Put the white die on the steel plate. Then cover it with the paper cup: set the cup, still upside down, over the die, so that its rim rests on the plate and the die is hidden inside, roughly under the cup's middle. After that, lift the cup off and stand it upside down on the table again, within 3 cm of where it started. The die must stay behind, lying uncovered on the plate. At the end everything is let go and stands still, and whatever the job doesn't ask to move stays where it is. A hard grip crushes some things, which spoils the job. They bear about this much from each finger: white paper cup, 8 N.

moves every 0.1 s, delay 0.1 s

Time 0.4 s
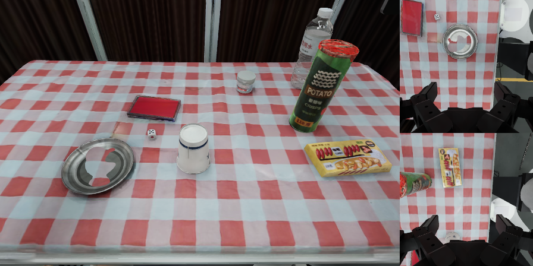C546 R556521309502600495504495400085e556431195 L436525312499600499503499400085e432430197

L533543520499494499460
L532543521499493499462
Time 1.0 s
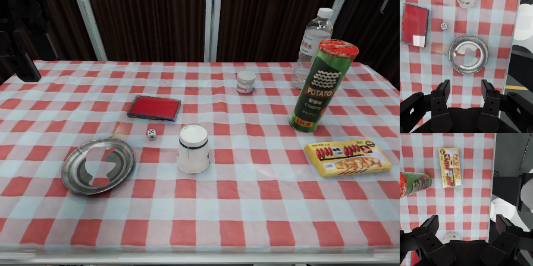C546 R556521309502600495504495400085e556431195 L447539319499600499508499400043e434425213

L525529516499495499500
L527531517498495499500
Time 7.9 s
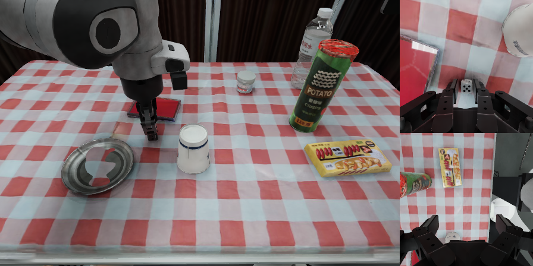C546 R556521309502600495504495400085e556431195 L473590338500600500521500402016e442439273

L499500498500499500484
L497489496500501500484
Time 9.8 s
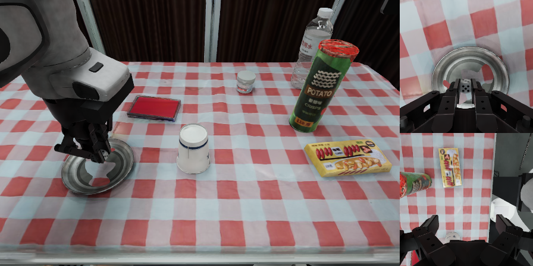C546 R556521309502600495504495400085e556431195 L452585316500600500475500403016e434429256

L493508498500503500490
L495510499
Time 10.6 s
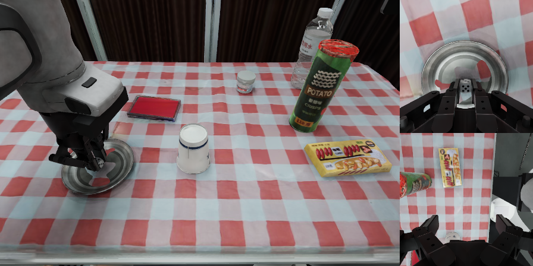C546 R556521309502600495504495400085e556431195 L449589315500600500473500404016e433431260

L501502502
L501502502
L501502501
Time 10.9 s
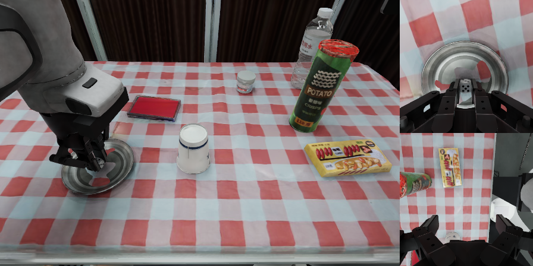C546 R556521309502600495504495400085e556431195 L449589315500600500473500404016e434431260

L500502501
L500501502
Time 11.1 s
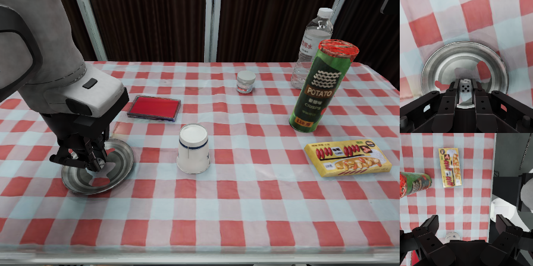C546 R556521309502600495504495400085e556431195 L450589315500600500473500404016e434431260

hold
hold
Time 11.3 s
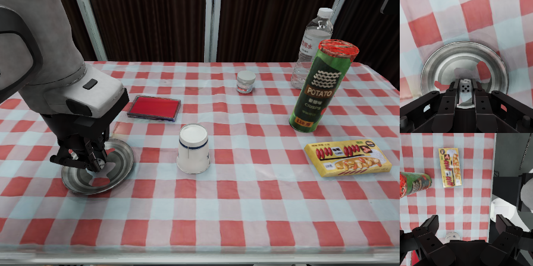C546 R556521309502600495504495400085e556431195 L450589315500600500473500404016e433431260

hold
hold
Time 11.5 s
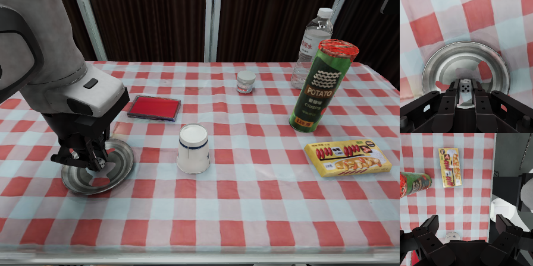C546 R556521309502600495504495400085e556431195 L450589316500600500473500404016e433431261

hold
hold
L500500499500501500526
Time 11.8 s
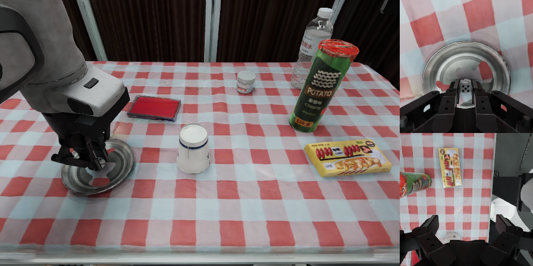C546 R556521309502600495504495400085e556431195 L450589316500600500473500404016e433431261

L500501499500501500526
L501490499500500500526
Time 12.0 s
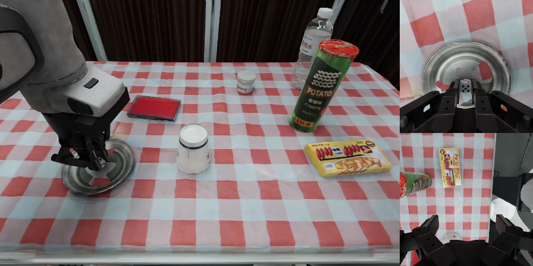C546 R556521309502600495504495400085e556431195 L450589316500600500473500404024e433431261

L501480499500500500518
L509464500498500495510
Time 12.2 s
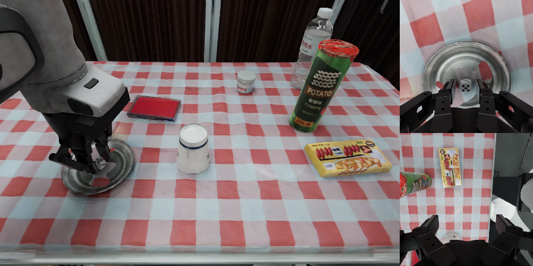C546 R556521309502600495504495400085e556431195 L450589316500600500473500404040e434431260

L515449500497501491500
L526444501495501485536
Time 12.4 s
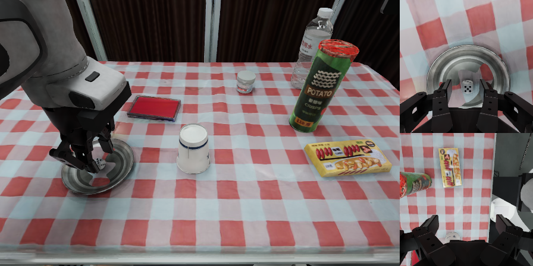C546 R556521309502600495504495400085e556431195 L453585317504600498474499403042e435429255

L535444501495502480536
L543455501495502479533
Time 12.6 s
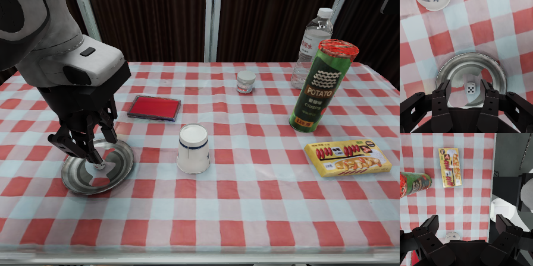C546 R556521309502600495504495400085e556431195 L457577318512599496475499403053e436427249

L547466501495503478525
L542478500495503482517
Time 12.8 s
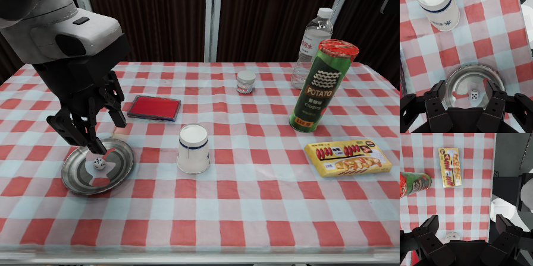C546 R556521309502600495504495400085e556431195 L463571318522597494475499403069e437426244

L545487501495502481509
L548491502495502480500
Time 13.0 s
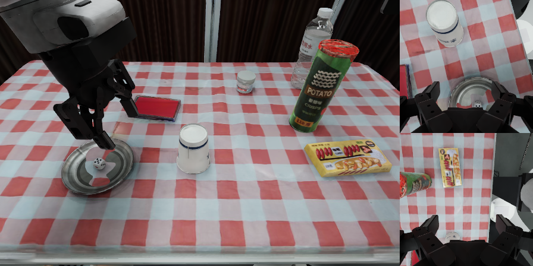C546 R556521309502600495504495400085e556431195 L468569319530595491474499403078e437426244

L544494502495502482500
L544497503495502482500
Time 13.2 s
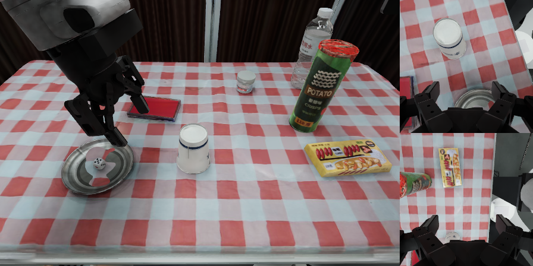C546 R556521309502600495504495400085e556431195 L475568319538592489474499403078e437426245

L542498504495501483500
L540499504496501484500
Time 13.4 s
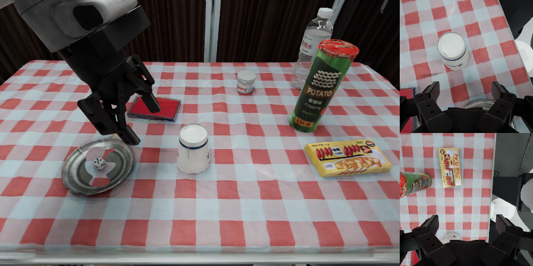C546 R556521309502600495504495400085e556431195 L480567320544589487474499403078e437427248

L536499504497501485500
L527498502498501489500
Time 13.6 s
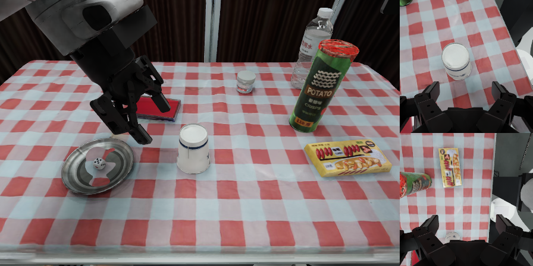C546 R556521309502600495504495400085e556431195 L484568320549586485474499403078e437428251

L524498502498501490500
L521497501499501491500
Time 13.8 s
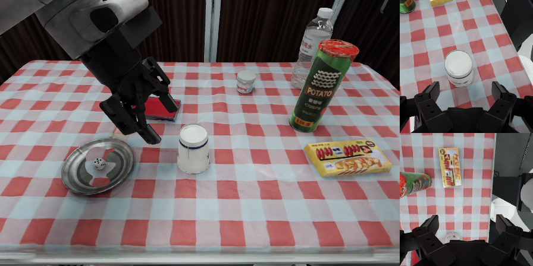C546 R556521309502600495504495400085e556431195 L486568321552584484474498403078e437429253

L521496501499501491500
L520496501499501491500
